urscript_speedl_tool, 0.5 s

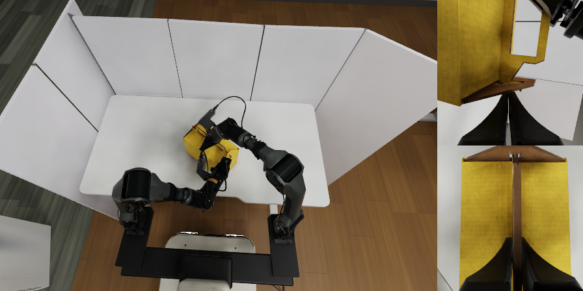R -38 891 485, -32 91 27, 64 0 77, 6. L 44 879 376, 44 34 83, 16 -94 30, 0. Camera 1067, 1 89 46, 100 -1 0

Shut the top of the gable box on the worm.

speedl(in_tool([0.000, -0.001, 0.003, 0.00, 0.00, 0.00]), a=5) # right
rq_move(247) # right
speedl(in_tool([0.003, 0.002, 0.004, 0.00, -0.01, 0.00]), a=5) # left
rq_move(255) # left
